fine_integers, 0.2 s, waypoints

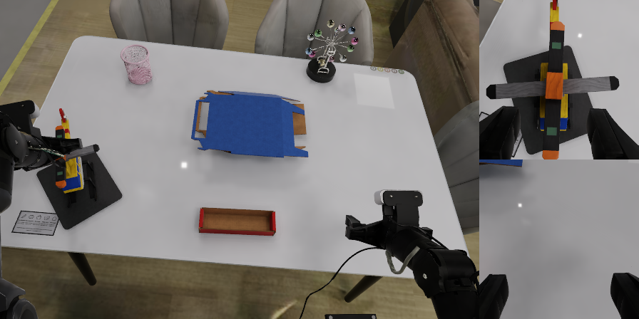R 247 -278 194, 62 3 -79, 5 -100 0, 74. L 342 402 218, 48 16 -86, 32 -95 0, 49. Camera 6 47 814, 51 -6 -86, 3 -100 9
24700,-27814,19376,-29540,-796,-10236,7439,34161,40171,21827,-29207,-4766,-7872,4938

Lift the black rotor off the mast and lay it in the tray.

24700,-27814,19376,-29537,-779,-10234,7466,35192,40620,21861,-29092,-4705,-8117,4502
